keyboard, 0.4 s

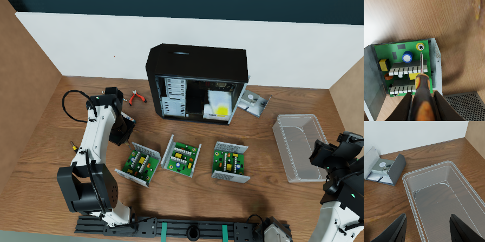R 471 584 241, 28 47 84, 94 5 -34, 39. L -234 697 314, -2 100 -1, 48 2 88, 19. Camera 870, 0 87 50, 100 0 0

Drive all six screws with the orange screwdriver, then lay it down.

L> r1 x19
